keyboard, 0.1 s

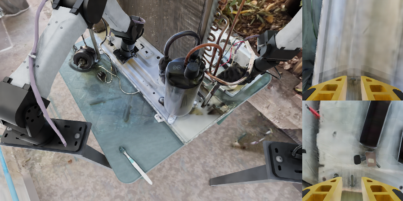R 334 687 444, -24 95 22, 71 1 70, 21. L -179 692 579, -31 92 23, 70 6 71, 14. Camera 722, -6 89 45, 100 7 0

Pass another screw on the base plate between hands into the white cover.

L> x10
